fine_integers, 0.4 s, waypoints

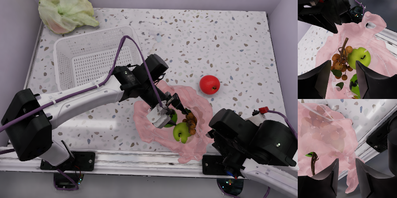R 78 -212 146, 31 0 -95, -79 -56 -25, 31. L 138 -99 172, -57 -74 -35, -61 67 -43, 50. Camera -26 -13 798, 34 2 -94, 3 -100 -1
7835,-21158,14580,-26233,13950,-4125,3135,13790,-9932,17175,4453,-19932,9051,4996

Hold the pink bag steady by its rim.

7845,-20987,13645,-26407,13868,-3913,1279,13790,-9932,17175,4453,-19932,9051,4960
